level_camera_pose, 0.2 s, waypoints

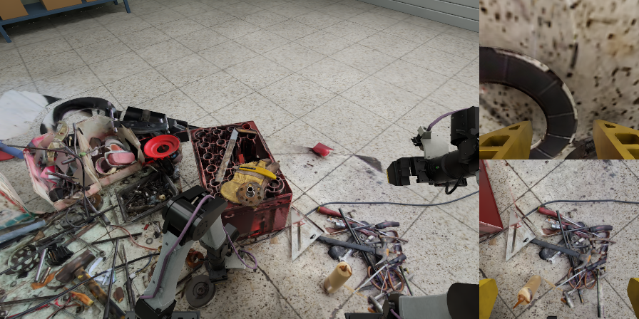R 433 518 406, 0 88 48, 100 0 0, 94. L -97 990 335, -2 100 -1, 17 -1 -99, 43. Camera 1007, -1 74 67, 100 2 0
R608630351500588548600500500094 L476747334498600499517499401043

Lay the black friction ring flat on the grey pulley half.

L476749334499600499517499401043
